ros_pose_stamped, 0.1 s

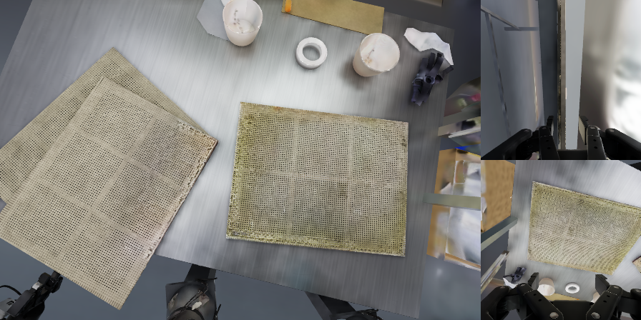R 372 -228 423, 47 13 -87, -29 96 -2, 88. L 32 739 16, 95 -31 1, -1 0 100, 42. Camera 435 231 686, 12 -2 -99, 20 -98 4
right_pose: {position: {x: 0.3723, y: -0.2278, z: 0.4226}, orientation: {x: -0.143, y: 0.957, z: 0.029, w: 0.252}}
right_gripper: {position: 0.0876}
left_pose: {position: {x: 0.0319, y: 0.7391, z: 0.0155}, orientation: {x: 0.569, y: 0.416, z: 0.417, w: 0.573}}
left_gripper: {position: 0.0424}

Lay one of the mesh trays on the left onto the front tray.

left_pose: {position: {x: 0.0500, y: 0.7337, z: 0.0145}, orientation: {x: 0.570, y: 0.416, z: 0.417, w: 0.573}}
left_gripper: {position: 0.0302}
